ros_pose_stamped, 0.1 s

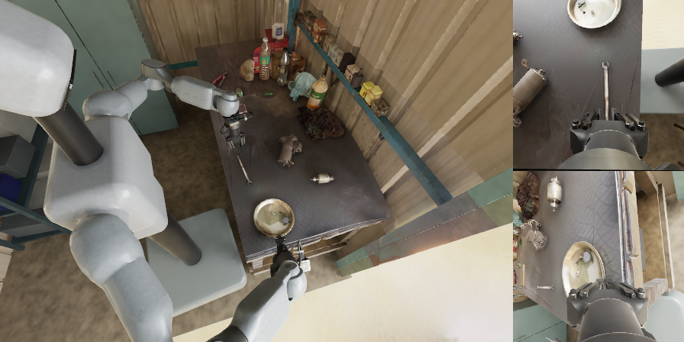R 468 -232 19, 22 65 -73, -10 -73 -68, 5. L 439 210 87, 6 -25 -97, -100 0 -7, 28. Camera 274 -469 995, 19 51 -84, 94 -35 0
right_pose: {position: {x: 0.4680, y: -0.2320, z: 0.0186}, orientation: {x: -0.926, y: 0.086, z: -0.086, w: 0.359}}
right_gripper: {position: 0.0055}
left_pose: {position: {x: 0.4389, y: 0.2098, z: 0.0866}, orientation: {x: 0.699, y: -0.704, z: 0.111, w: 0.066}}
left_gripper: {position: 0.0277}

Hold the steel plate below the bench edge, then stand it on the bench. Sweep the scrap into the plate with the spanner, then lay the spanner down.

right_pose: {position: {x: 0.4618, y: -0.2297, z: 0.0145}, orientation: {x: -0.926, y: 0.085, z: -0.077, w: 0.359}}
right_gripper: {position: 0.0000}
left_gripper: {position: 0.0286}
